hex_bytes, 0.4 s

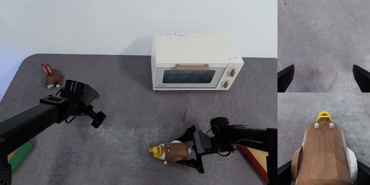R 151 712 273, -87 49 1, 1 0 100, 74. L -181 669 430, 24 84 49, 76 15 -63, 85. Camera 739, 1 79 62, 100 -1 0

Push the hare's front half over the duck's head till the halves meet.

8008008008008008009DA7835448519348D762103E
